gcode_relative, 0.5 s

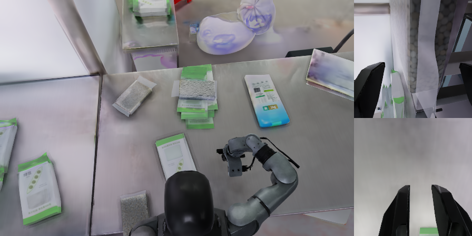R 255 -170 85, 5 3 -100, -1 100 3, 19. L -36 230 15, 95 18 -24, -24 -5 -97, 69. Camera -17 29 1001, 46 0 -89, -5 -100 -2

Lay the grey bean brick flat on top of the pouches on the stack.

T1 G91 G1 X0.0 Y0.0 Z0.0 A0.0 B0.0 C0.0 S19.9
T2 G91 G1 X5.1 Y-11.0 Z-0.6 A0.4 B-1.4 C-0.6 S70.5
